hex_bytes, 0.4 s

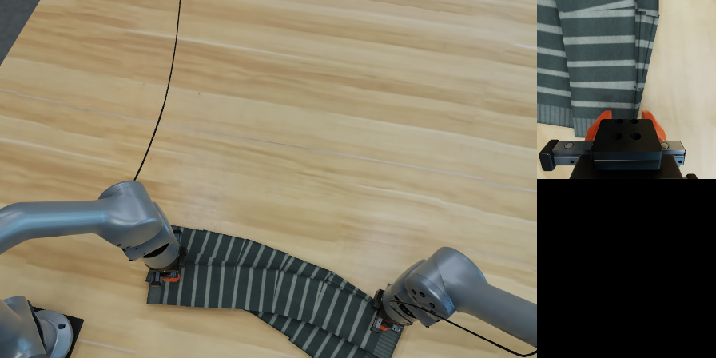R 214 888 103, -1 100 0, 43 0 90, 37. L -184 892 191, 0 100 0, 1 0 100, 38. Camera 918, 0 92 39, 100 0 0

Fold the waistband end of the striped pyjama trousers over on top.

80B8198298008008009777ED812810800800800974
